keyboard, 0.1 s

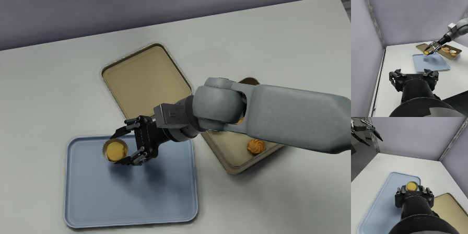R -135 924 336, -74 67 -5, -19 -15 97, 56. L -292 842 98, 5 60 80, 100 -1 -5, 102. Camera 1005, 0 91 41, 100 0 0

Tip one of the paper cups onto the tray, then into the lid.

R> a11 f3 s3 i6 q3 j1 x2
